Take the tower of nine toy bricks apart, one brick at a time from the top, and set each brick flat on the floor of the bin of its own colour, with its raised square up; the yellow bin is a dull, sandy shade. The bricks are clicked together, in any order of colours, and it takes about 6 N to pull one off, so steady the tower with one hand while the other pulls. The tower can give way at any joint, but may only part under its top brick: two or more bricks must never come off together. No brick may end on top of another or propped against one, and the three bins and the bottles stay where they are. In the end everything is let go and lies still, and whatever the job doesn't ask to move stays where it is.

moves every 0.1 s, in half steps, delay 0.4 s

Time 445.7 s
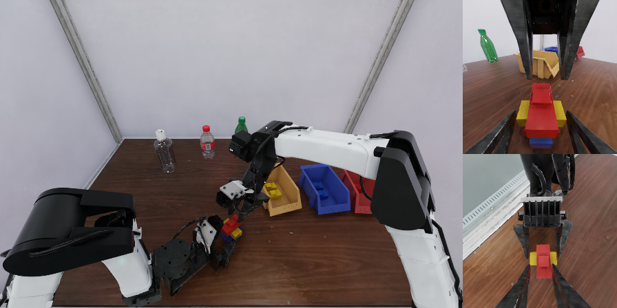C539 R503617323457580458432502573032 L503631324571514569569500428071

hold
hold
hold
R500510500500498500509 L500500500499500502460
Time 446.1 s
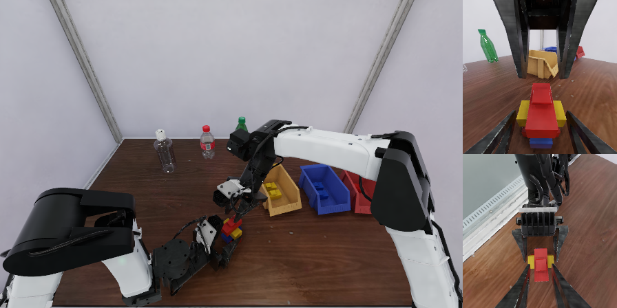C539 R502615323456579458432501573032 L503631324571514569569500428071

R498522499500498500509 L500500500499500502460
R498534499501498498506 L500500500499500502460
R499542497 L500500500499500502460
R503546495 L500500500499500502460
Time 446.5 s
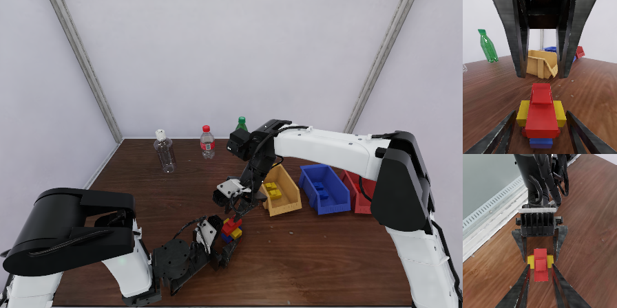C539 R502615323455579458432501573033 L503631324571514569569500428064

R505548491497498494500
R507548492497498494500
R507546492497498494500
R508546491497498494500
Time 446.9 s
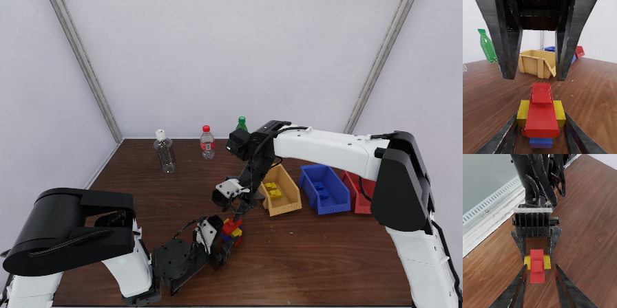C539 R500616324454579459432498573040 L503631324571514569569500428057

R508546491497498494500
R510546492497498494500
R510540492497498494500
R510534492497498494500
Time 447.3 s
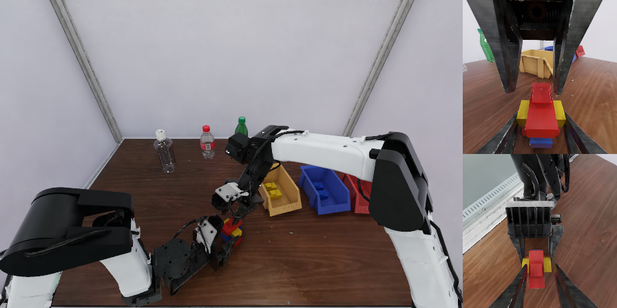C539 R500619324454579459432498573040 L503631324571515569569500428057

R510530492497498494500
R511528490497498494500
R511528490497498494500
R512528491497498494500
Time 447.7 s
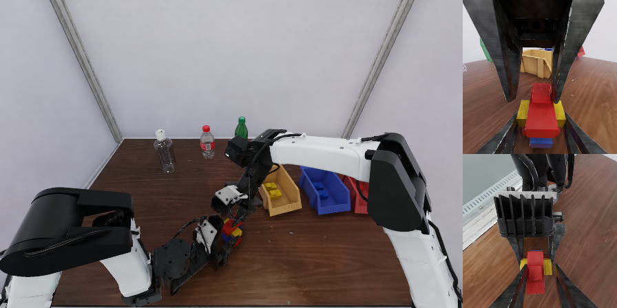C539 R499622324454579459432498573040 L503631324571515569569500428057

R511528493497498494500
R513526494498498492500
R514526496499500490500
R514526496501500491500
R514526496501500491500
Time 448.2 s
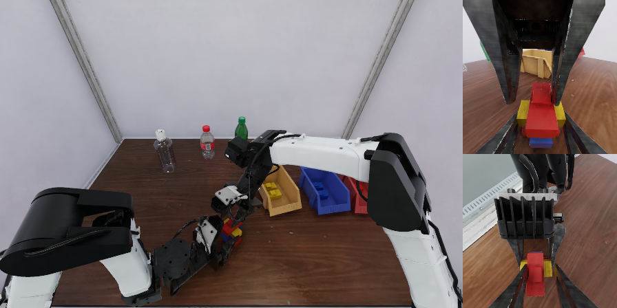C539 R499622323453578458432498573040 L503631324571515569569500428057

R514526496502500489500
R514526496502500489500
R513524498502500489500
R513526498502500489500
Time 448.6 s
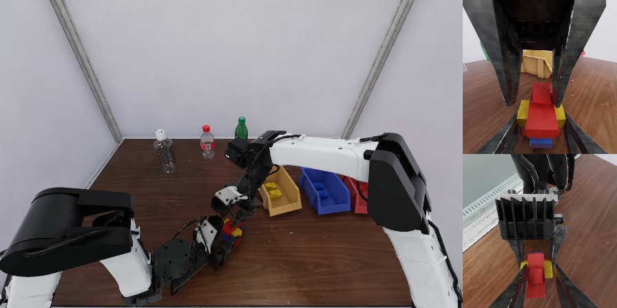C539 R499622323452577457432498573040 L503631324571515569569500428057

R513526498500500488500
R513524498502500489500
R515528497502498489514
R518532497502498489514
R520532493500498488509
R524532491499498486500
R523532488499498486500
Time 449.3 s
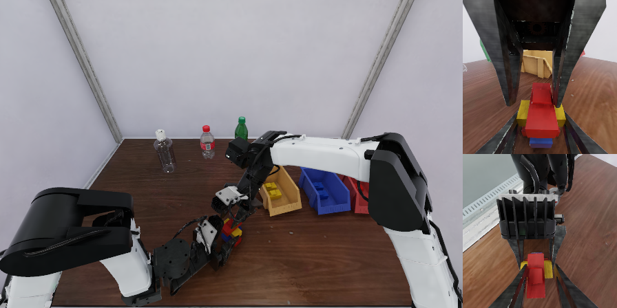C539 R499622323452577458432497573043 L503631324571515569569500428057

R522532490500498484500
R512512495501498491500
R504492505
R502492504
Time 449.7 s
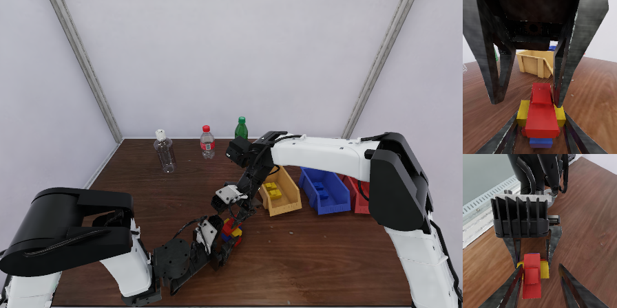C539 R499623324451577458432496573054 L503631324571515569569500428057

R501492505
R500492504
R498494503
R496494502
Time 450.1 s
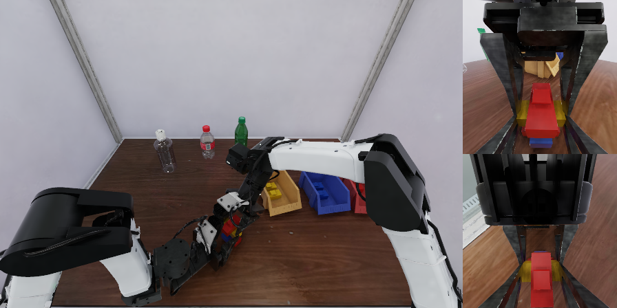C539 R501627322455578457431501573054 L503631324571515569569500428057

R495494501
R495494501
R495494501
R495494501
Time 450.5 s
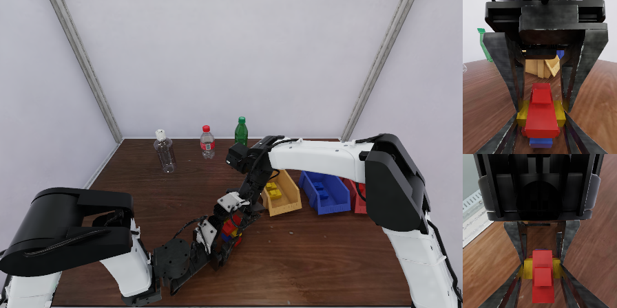C539 R502627322457580458431501572054 L503631324571515569569500428057

R497496501
R497496501
hold
hold
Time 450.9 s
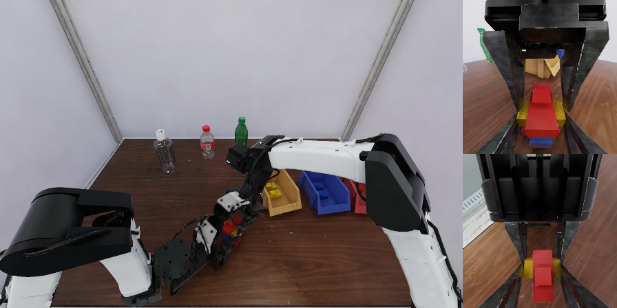C539 R502627322457580458431501572054 L503631324571515569569500428057

R497498501499500502460
R496498502499500502460
R496496502499500502461
R497496501499500502476
R497490501499500502476
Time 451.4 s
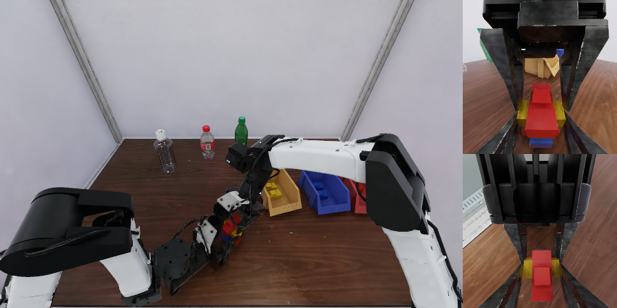C539 R502626323457580458431501572047 L503631324571515569569500428057

R497482501499500502476
R497470501
R497458501
R496446500
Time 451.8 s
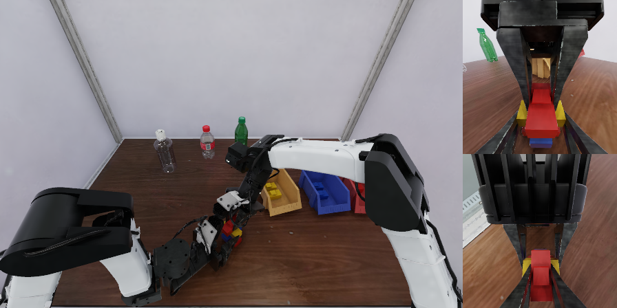C539 R501626323457580458431501572025 L503631324571515568569500428057

R497438498 L498506499
R496446500501500505490 L498512499
R496456500500500507490 L497522498498500508490
R496464500502500508490 L496528500497500510490
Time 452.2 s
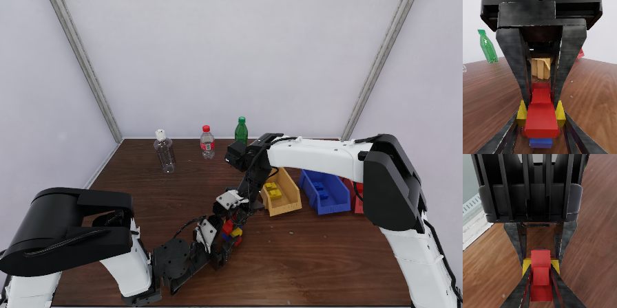C539 R502625323458580457431503572025 L503630324572513569569499428057

R494466499502500508490 L494530499496500511490
R492466498501500510490 L496530500496500511490
R494466499501500510490 L497528498497500510490
R494466499502500508490 L496524500498500508490
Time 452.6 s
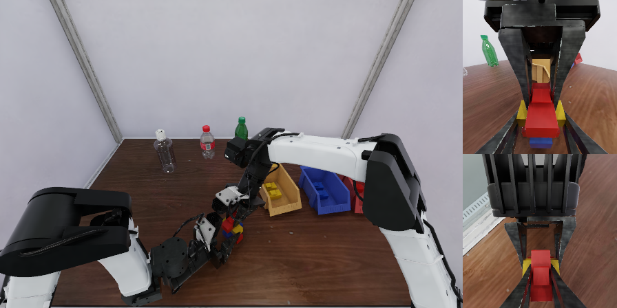C539 R502622323460581457431504572025 L504627324572509569569497428057

R498472499 L498496499
R502482497
R505490499
R505498499
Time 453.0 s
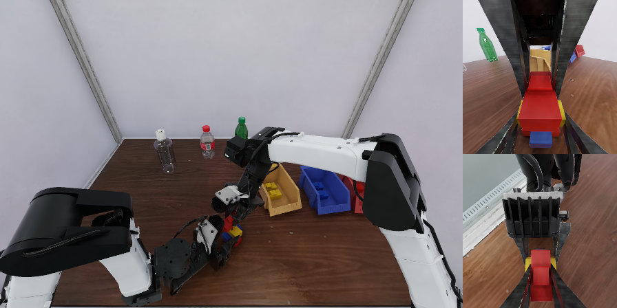C539 R501621323458580457431503572025 L503631324571515568569500428057

R504506500
R504510500
R504512500
R503510499
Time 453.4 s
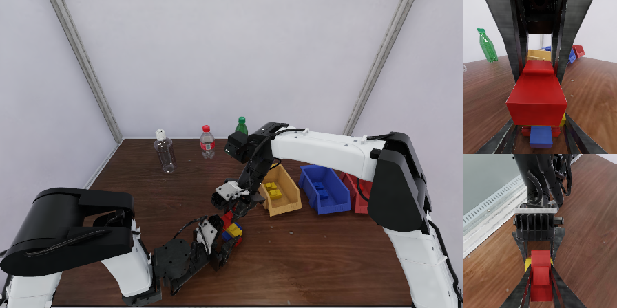C539 R500617323455579458431500572025 L503631324571514569569500428057

R503510499
R503510499
R503510502
R503510502
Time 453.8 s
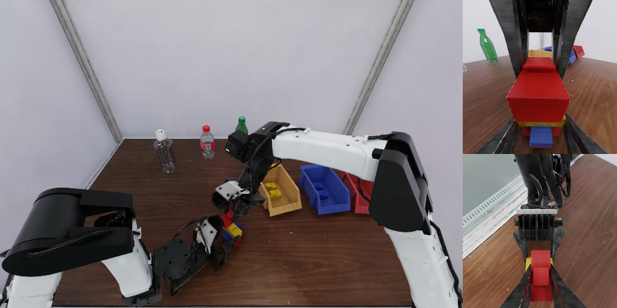C539 R501617323455579458431500572025 L503631324571514569569500428057

R520504509 L502498501500500500515
R536500514500502496490 L502498501500500500515
R558492523499504495490 L502498501500500500515
R577480534500508496490 L503486502
R582468539504510498490 L508476502503500490500
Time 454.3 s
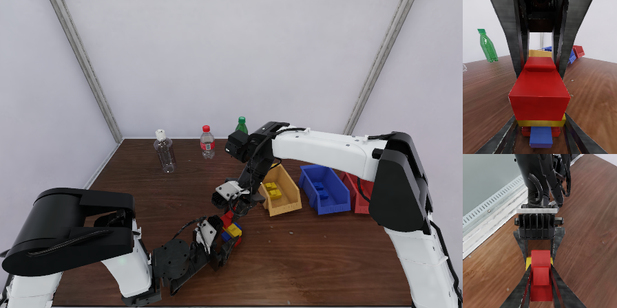C539 R501617323456579458431500572025 L503631324571514569569500428057

R582466534505508499490 L508474502503500490500
R577472527506508497490 L504480500502500492500
R577482522506508494490 L502484497500500493500
R584490524505512491490 L497490494499500495500
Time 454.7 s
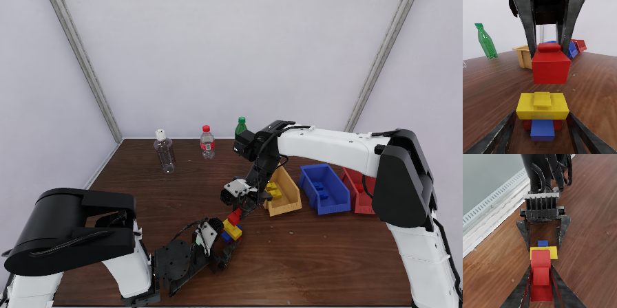C539 R508617326456579458433503574025 L502634323571518568569502428071

R589492527505514491490 L493496491498500496500
R592492529505516491490 L491500492497500498500
R592494529505516491490 L492500490497500498500
R590496528504516489490 L493502489494500499500
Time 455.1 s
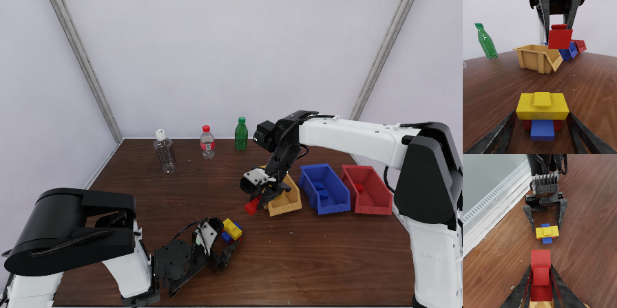C539 R519613331455581462438502578025 L502634323571518568569502428071

R593498527504516489490 L492504486494500499500
R592498524504518489490 L495500488495500497500
R593498523504518489490 L499498490495500497500
R591498523504516489490 L500494496496498495500
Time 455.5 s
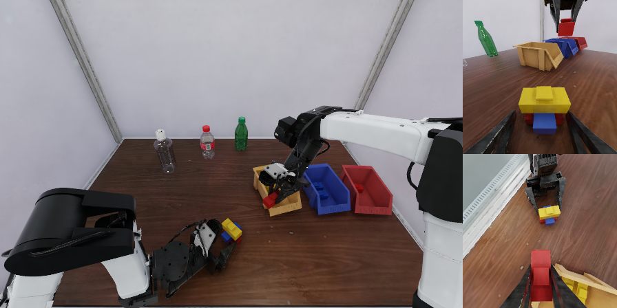C539 R533612336455583468446503584025 L500635323570520568569502428071

R591498523504516489490 L500494496496498495500
R592500524503516488490 L500494496496498495500
R596502522503516488490 L500494496496498495500
R596500522503516488490 L499494497
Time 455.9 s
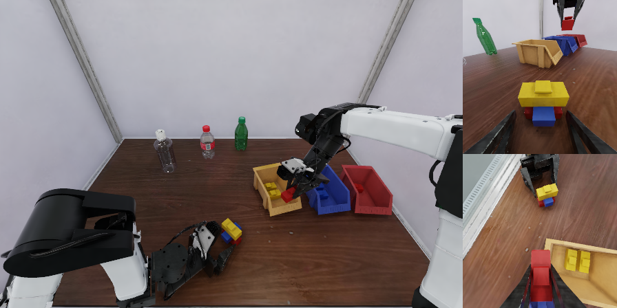C539 R546612340455586474456504590025 L500636322571521568569503427071

R597500520503516488490 L498494499
R597500517501518487490 L499492502
R597500517501518487490 L501490503
R597500517501518487490 L502492501
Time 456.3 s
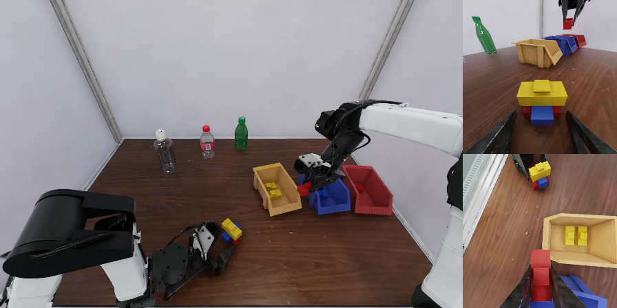C539 R560612346456588481466504594025 L500637321571522567569501427071

R597498520501516487490 L500496500
R596496522503516488490
R597494525504516486490
R596494531505516487490
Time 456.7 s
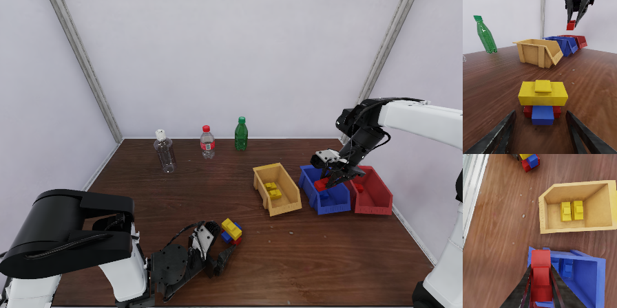C539 R574612350459590487477504597025 L499636321570521568569500428071

R595496533504516486490
R593502532501516487490
R586510528498514487490
R562516520496510491490
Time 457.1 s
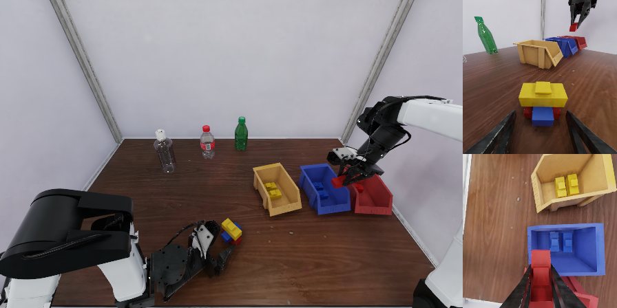C539 R589612353462592492489504599025 L499636321570521568570500428071

R549518515495506492490
R540516514496504495490
R539516516496504495490
R539518516496506495490
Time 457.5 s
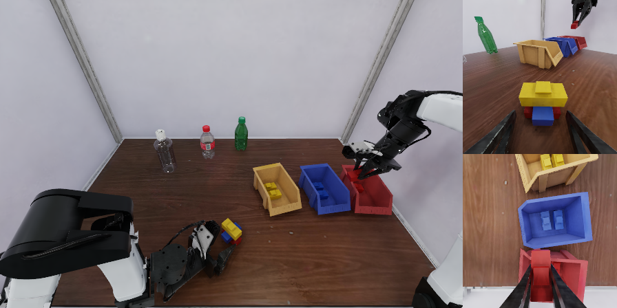C539 R602610357467594499499500600025 L499636321570521568570500428072

R536518514496504495490
R534518513496504495490
R530516513
R528516512
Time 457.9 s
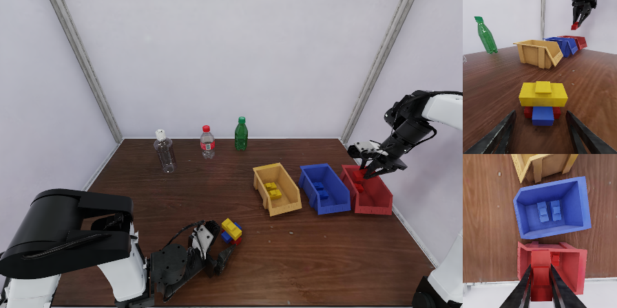C539 R607611359468595500502500600025 L499636321570521568570500428072

R527518514498502496490
R529518515
R530518516499504495490
R528518516
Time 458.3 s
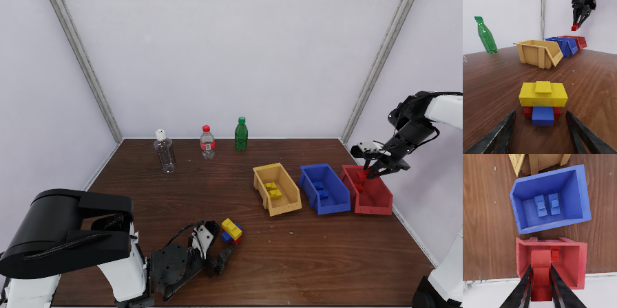C539 R610612360469595500504501600025 L499636321570521568570500428072

R521516515
R517514515
R515514514
R515514514
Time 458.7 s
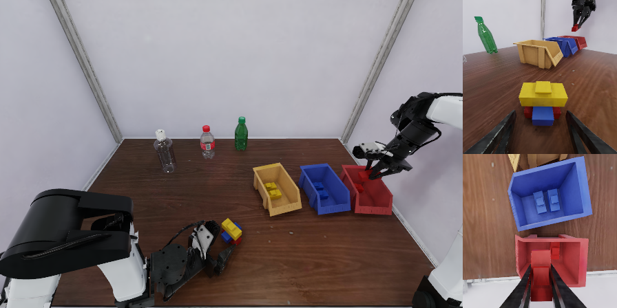C539 R613613360470595500506501600025 L499636321570521568570500428072

R515514514
R514512511
R509506508
R504500505
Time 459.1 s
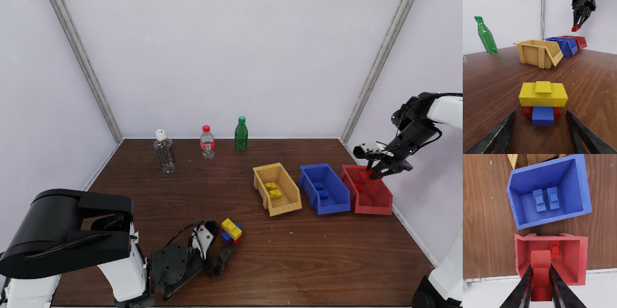C539 R613613360470595501506501600025 L499636321570521568570500428072

hold
hold
hold
hold
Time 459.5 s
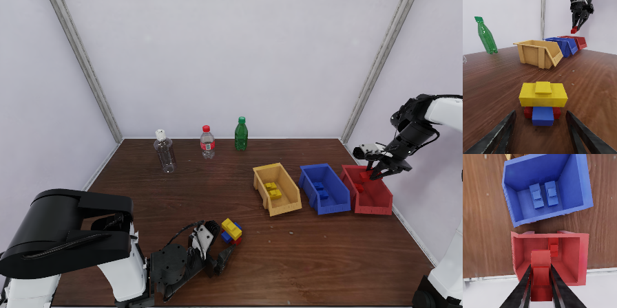C539 R615615362471596500507502600025 L499636321570521568570500428072

R498518496499500502509
R497534494501500503500
R496560491
R496578486
R497574494
R499566502
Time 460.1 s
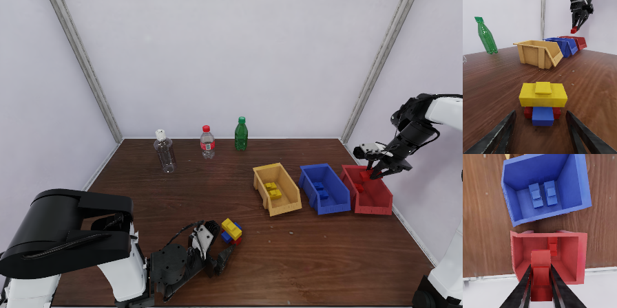C539 R615615362472596501507501600025 L499635321570521568570500428072

R500544504
R499538502
R497538498
R495542492
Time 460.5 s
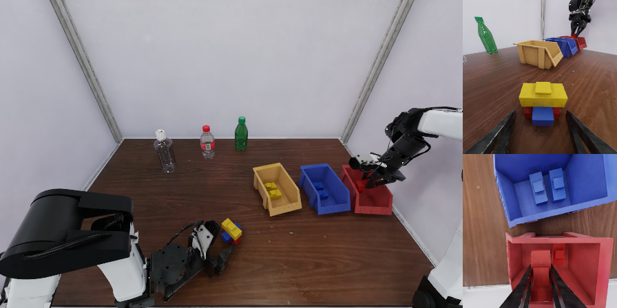C539 R615625361471596499506503600026 L499635321570521568570500428072

R494546490
R494542490
R494532490
R494528490
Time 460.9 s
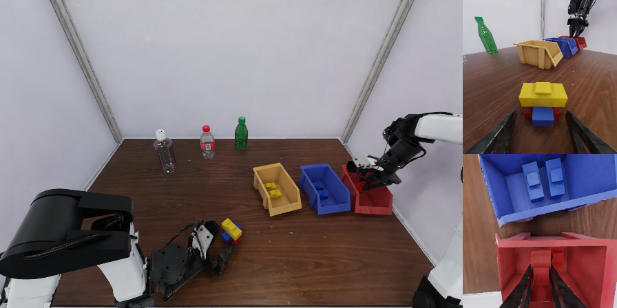C539 R616629362472596502506500600026 L499635321570521568570500428072

R495528488
R496532486
R495536485495500504500
R495532485495500504500
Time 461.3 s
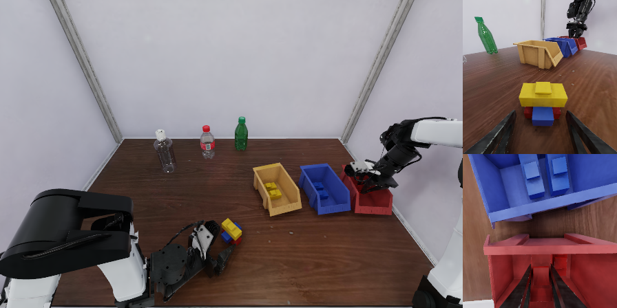C539 R616633362472596502506500600026 L499635321570521568570500428072

R495524485495500504500
R495518485495502504500
R495514485495502504500
R493514484495502504500
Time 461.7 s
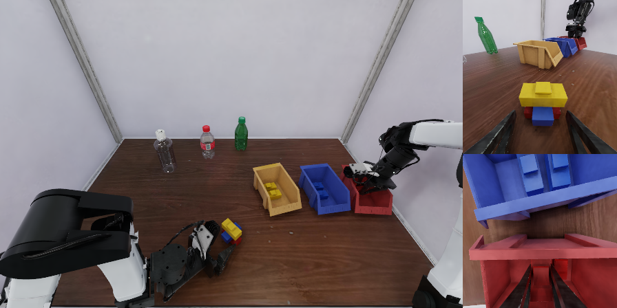C539 R616636363472596502506500600026 L499635321570521568570500428072

R494514483495502504500
R493512484495502504500
R495506492
R497500498
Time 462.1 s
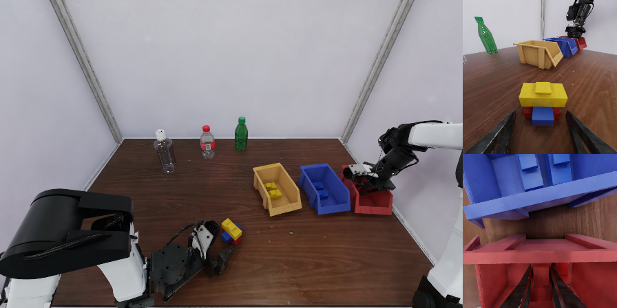C539 R616637363472596502506499600026 L499635321570521568570500428072

R497500498
hold
hold
hold
